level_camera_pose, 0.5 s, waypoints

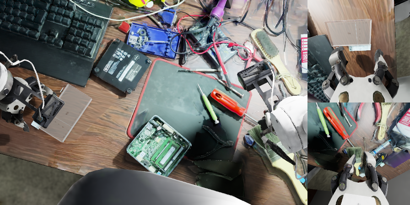R 269 911 149, 6 98 21, 89 -15 43, 21. L -276 971 169, 31 93 -19, -54 1 -84, 85. Camera 1008, 0 98 19, 100 0 0
R567728287506598521589485543021 L431743292531593481446501416085

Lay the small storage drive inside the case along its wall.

R567728287506598521589485543022 L431750292531593480445500416086
